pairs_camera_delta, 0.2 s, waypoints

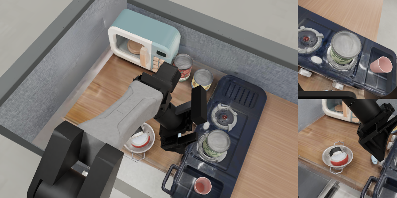R 89 117 691, 66 55 52, -13 76 -64, 63. Camera 757, 0 -42 -91

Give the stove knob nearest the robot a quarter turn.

position x=-3 y=-8 z=+5 rotation rx=-2.3 ry=+4.7 rz=+8.8 grip=-18
